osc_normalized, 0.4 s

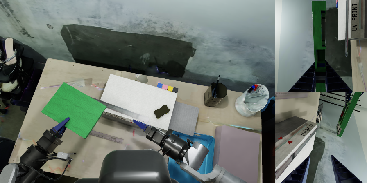R 328 -39 206, 54 81 -24, -12 35 93, 48. L 330 245 246, 75 -66 0, 0 0 -100, 18. Camera 76 -23 1221, 36 -2 -93, -2 -100 2

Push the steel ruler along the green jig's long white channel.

[0.031, 0.007, -0.002, -0.286, -0.097, 0.164, 0.05, 0.004, 0.009, 0.004, -0.706, 0.619, 0.000, 1.00]
